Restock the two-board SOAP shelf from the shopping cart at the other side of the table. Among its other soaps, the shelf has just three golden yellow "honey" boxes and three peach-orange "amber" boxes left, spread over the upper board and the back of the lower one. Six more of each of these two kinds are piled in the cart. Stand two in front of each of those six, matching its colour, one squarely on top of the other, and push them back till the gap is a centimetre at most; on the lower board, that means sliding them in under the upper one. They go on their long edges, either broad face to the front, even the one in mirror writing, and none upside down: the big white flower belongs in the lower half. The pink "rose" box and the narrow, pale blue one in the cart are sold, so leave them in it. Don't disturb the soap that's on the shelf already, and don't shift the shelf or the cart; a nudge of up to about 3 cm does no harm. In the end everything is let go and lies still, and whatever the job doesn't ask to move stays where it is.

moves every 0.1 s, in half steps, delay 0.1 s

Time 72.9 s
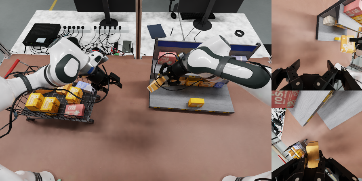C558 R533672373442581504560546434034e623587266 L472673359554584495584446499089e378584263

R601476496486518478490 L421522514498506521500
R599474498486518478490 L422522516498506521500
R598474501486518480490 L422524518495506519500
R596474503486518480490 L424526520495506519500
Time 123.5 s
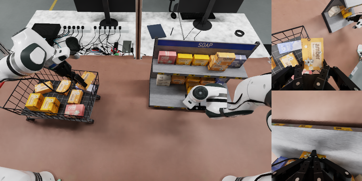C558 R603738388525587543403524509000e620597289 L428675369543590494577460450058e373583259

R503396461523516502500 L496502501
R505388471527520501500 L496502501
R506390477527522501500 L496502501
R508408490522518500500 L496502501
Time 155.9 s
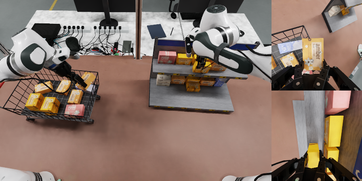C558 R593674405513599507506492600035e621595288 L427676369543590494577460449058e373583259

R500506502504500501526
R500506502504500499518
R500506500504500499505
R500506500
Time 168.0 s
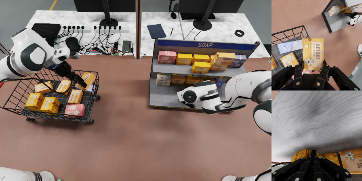C558 R608738402540572557418501557000e617603297 L427676369543590494576460449058e373583259

R498494498
R496500503
R495502505
R495504505
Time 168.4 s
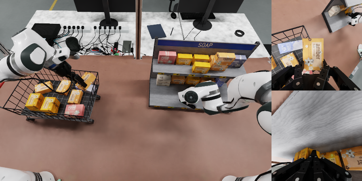C558 R609736400540572557418500557000e617602296 L427676369543590494576460449058e373583259

R493504505
R493504505
R493504505
R493504505
R493504507
R493504507
R482502503502504500500
R469500499504510499500
R455498496508518497500
R444498492507526495500
R444500492507530495500
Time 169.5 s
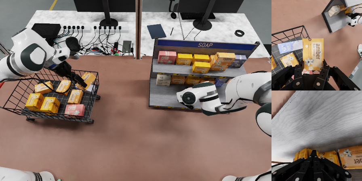C558 R606735399542570558420499560000e615602295 L427676369543590494576460449058e373583259

R451506497507532495500
R476516502509536494540
R499526508509540494540
R514534512509544494540
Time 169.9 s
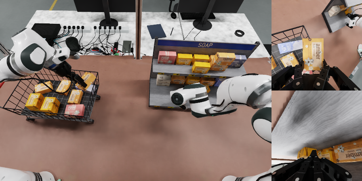C558 R600732397552565556429496570008e611602294 L427676369543590494576460449058e373583259

R521536513508544497540
R525536516506538497540
R528536517504530497540
R530534519500522498535
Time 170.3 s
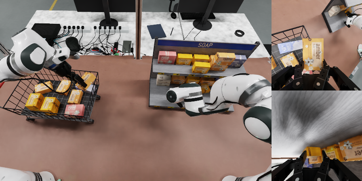C558 R605733398562560550443492581060e608606297 L427676369543590494576460449058e373583259

R530532519498516498522
R532530519496512499509
R532530519494510501500
R530530517494508501500
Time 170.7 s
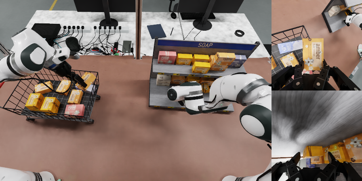C558 R611734401566559547447492584089e608608299 L427676369543590494576460449058e373583259

R528530519494506501500
R524530518494504501500
R519530517494502501500
R517530515494500501500
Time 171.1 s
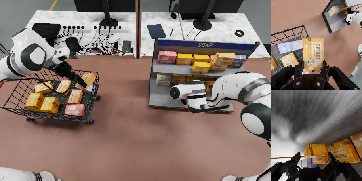C558 R616734402567559545449491586089e609608300 L427676369543590494576460449058e373583259

R517528513494498501500
R516528511494498501500
R518526509494498499500
R511526506494498499500
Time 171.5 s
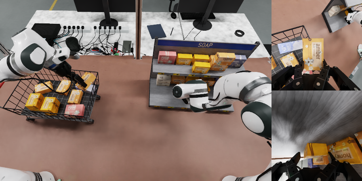C558 R619734403567559545450491586089e610608300 L427676369543590494576460449058e373583259

R505524505494498499500
R504524497494498499500
R504524489494498499500
R507524481494498499500
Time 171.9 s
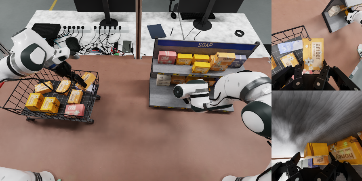C558 R620735403567559545450491586089e610608301 L427676369543590494576460449058e373583259

R507522472
R508520468
R508514466
R508508464
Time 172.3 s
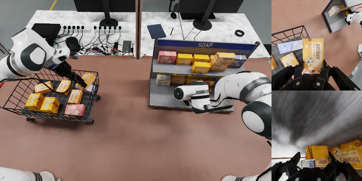C558 R621737400567559544449493586089e611608300 L427676369543590494576460449058e373583259

R508504464
R505504471
R504502475
R502504477
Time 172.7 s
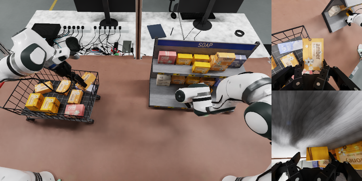C558 R623737396567560544450493586089e611606299 L427676369543590494576460449058e373583259

R502504477
R501504482
R500504480
R500504480
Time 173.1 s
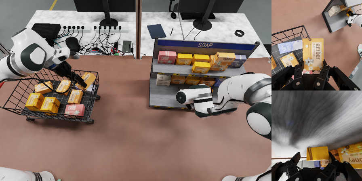C558 R624737394567560544450493586089e612605298 L427676369543590494576460449058e373583259

R499504484
R498504488
R497502492
R495502495
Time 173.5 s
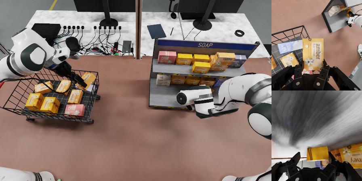C558 R624737392567560544450493586089e612604297 L427676369543590494576460449058e373583259

R495502495
R495502497
R495502497
R497502496
R497502496
R497502496
R497502496
R496502499
R498502498
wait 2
R493498507
R490496514498500502500
R491498516494498509500
R493498518486498515500
R499500516479498520500
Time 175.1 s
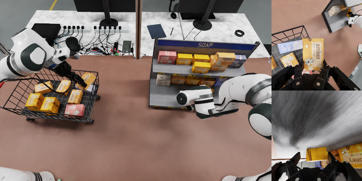C558 R622737392565562545448492585089e613604297 L427676369543590494576460449058e373583259

R506502513474498525500
R508504513470498528500
R506504511471498530500
R503506508472498527500
